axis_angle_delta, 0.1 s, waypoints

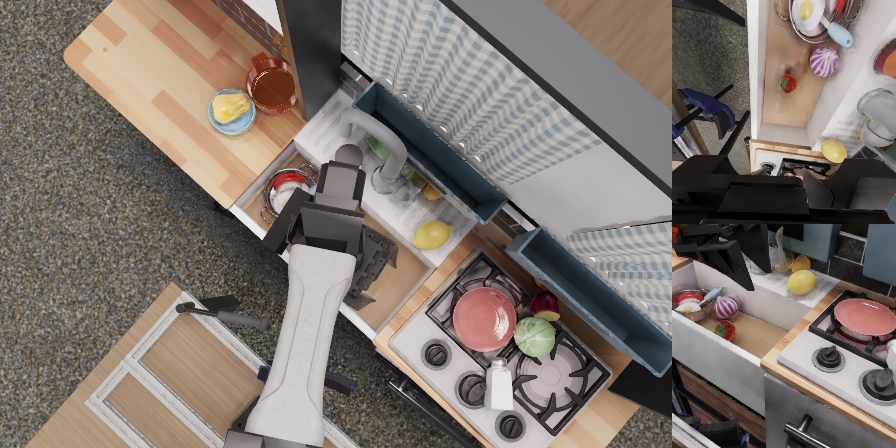R 296 80 89, 4 -28 -96, 99 17 -1, 54. Camera 267 143 879, 6 6 -100, 67 -74 0

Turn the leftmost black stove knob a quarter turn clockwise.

position: -1.0 -2.2 0.1; rotation: 0.86 0.04 -0.50 6.8; gripper: 5.5
